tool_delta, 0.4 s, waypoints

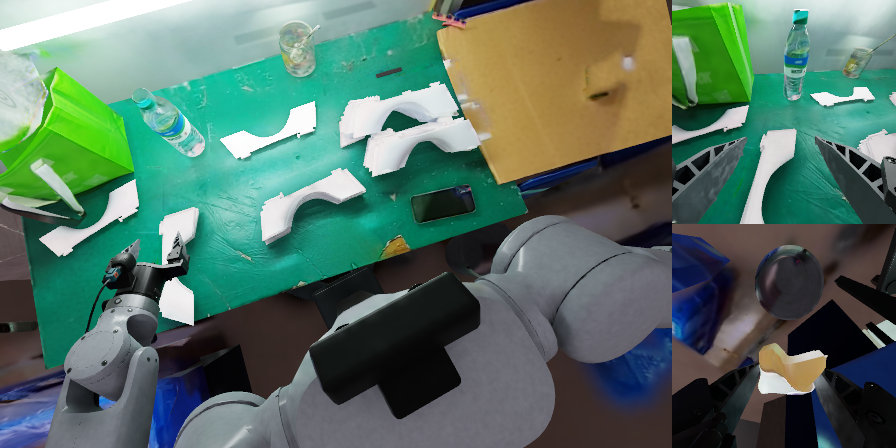R 607 1002 126, 25 89 39, -86 2 51, 53. L -349 656 80, -15 60 79, 98 -2 20, 78. Camera 796, 0 98 17, 100 0 0

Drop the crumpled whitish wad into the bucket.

R532509555499500501460
